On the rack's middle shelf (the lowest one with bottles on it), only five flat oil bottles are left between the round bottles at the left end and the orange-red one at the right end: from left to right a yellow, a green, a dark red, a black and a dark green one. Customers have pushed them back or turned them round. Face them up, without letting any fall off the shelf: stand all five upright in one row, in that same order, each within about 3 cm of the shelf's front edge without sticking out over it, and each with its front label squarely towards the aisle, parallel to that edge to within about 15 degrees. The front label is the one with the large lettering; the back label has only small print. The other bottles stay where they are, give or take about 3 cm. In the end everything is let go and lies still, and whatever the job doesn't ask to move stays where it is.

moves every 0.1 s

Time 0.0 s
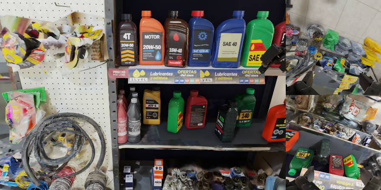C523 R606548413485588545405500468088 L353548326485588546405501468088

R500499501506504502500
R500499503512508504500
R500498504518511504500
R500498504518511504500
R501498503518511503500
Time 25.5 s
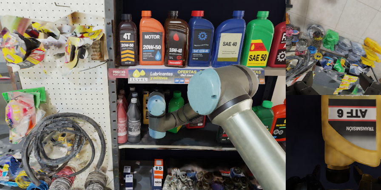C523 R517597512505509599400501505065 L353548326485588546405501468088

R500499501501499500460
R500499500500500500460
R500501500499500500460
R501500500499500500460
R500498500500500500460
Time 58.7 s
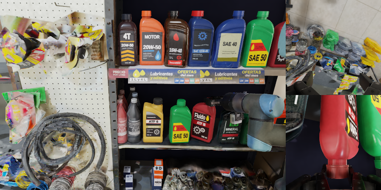C523 R576596466459531586410500457041 L353548326485588546405501468088

R496502498500478500490
R497501498500478500490
R496502498499478500490
R497501497499477500490
R496500497500477500490
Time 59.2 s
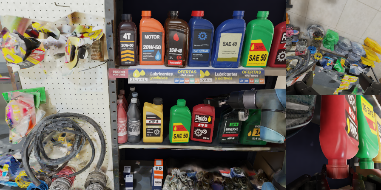C523 R574597465432532566430500428041 L353548326485588546405501468088

R497500497501478501490
R498500498501486501490
R499499499500494501490
hold
hold
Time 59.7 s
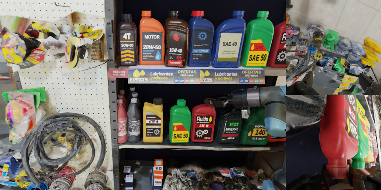C523 R574597465423532555442500418041 L353548326485588546405501468088

hold
hold
R500503500
R502508501
R503510501
R502507501
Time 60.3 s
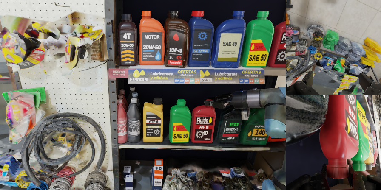C523 R574599465422532554443500418041 L353548326485588546405501468088

R501503500
hold
hold
hold
R500501500500500500525
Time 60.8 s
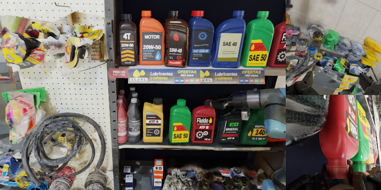C523 R574599465422532554443500418041 L353548326485588546405501468088

R500501500500500500525
R504499497500500500525
R507498495500500500518
R509497493500501499506
R507497494
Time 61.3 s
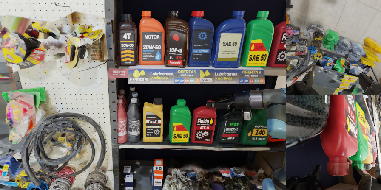C523 R576598464422532555442500418066 L353548326485588546405501468088

R507497495
R507498495
R506498495
R505498496
R505497497
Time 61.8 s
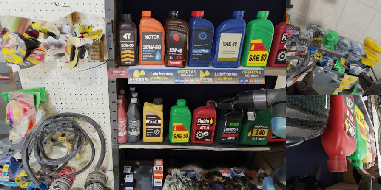C523 R579597462423532555442500418066 L353548326485588546405501468088

R505498497
R504498497
R503499497
R503499497
R503499497
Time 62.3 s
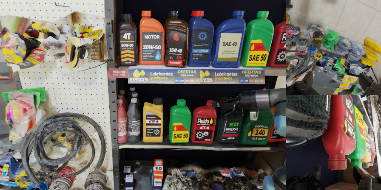C523 R581597461423532555442500418066 L353548326485588546405501468088

R503499498
R502499498
R502499498
R502499498
R502499498
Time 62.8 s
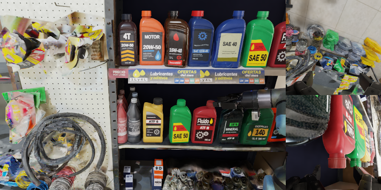C523 R582596460423532555442500418066 L353548326485588546405501468088

R502499498
R502499498
R503499498
R502499498
R502499498
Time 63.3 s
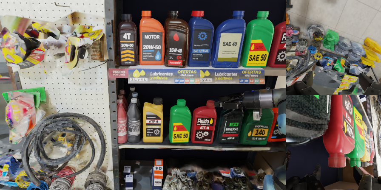C523 R583596459423532555442500418066 L353548326485588546405501468088

R502499498
R502499499
hold
hold
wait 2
R503499489500501500500
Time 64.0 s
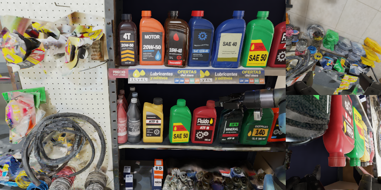C523 R584596459423532555442500419066 L353548326485588546405501468088

R506497464500505500500
R507499443500508500500
R504502447500508500500
R501503473500504500500
R500501493
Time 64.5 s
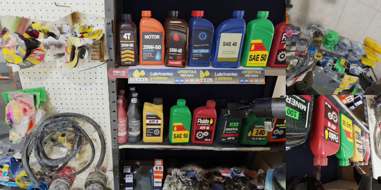C523 R586596442428532561435500424066 L353548326485588546405501468088

hold
hold
hold
hold
hold
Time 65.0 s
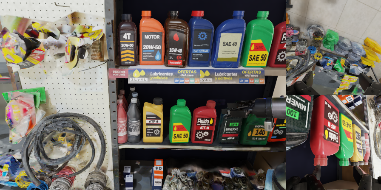C523 R586596442428532561435500424066 L353548326485588546405501468088

hold
hold
hold
hold
hold
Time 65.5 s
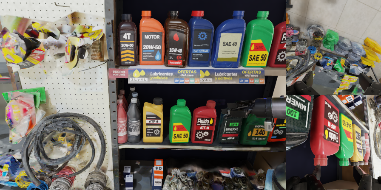C523 R586596442428532561435500424066 L353548326485588546405501468088

hold
hold
hold
hold
hold
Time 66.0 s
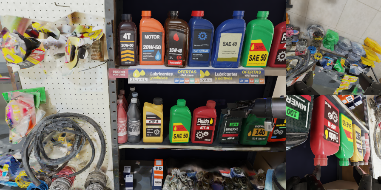C523 R586596442428532561435500424066 L353548326485588546405501468088

done
